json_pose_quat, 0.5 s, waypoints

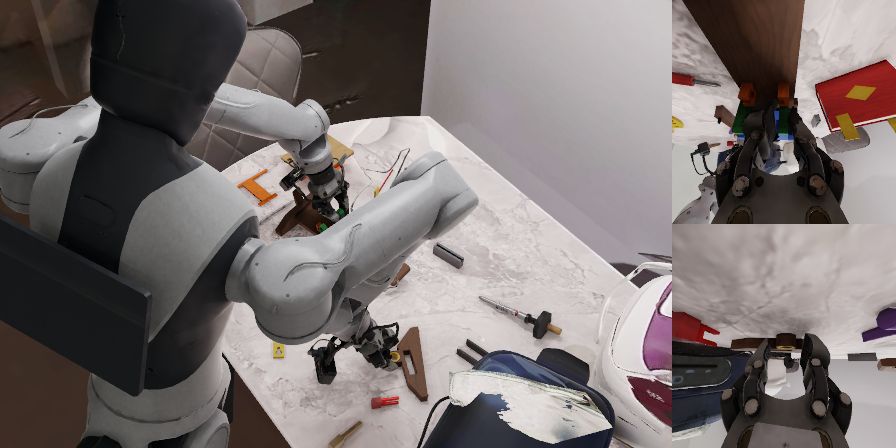R 271 -281 17, 32 -38 -86, 76 65 0, 45. L 515 -28 72, 5 -35 -94, 96 -25 15, 13. Camera -613 -669 1398, 60 35 -72, 50 -87 0
{"right": {"position": [0.271, -0.281, 0.017], "rotation": [0.236, 0.404, 0.877, -0.111], "gripper": 0.045}, "left": {"position": [0.515, -0.028, 0.072], "rotation": [0.158, 0.786, 0.591, -0.086], "gripper": 0.013}}

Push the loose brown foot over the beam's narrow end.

{"right": {"position": [0.273, -0.282, 0.013], "rotation": [0.234, 0.404, 0.878, -0.108], "gripper": 0.000}, "left": {"gripper": 0.000}}
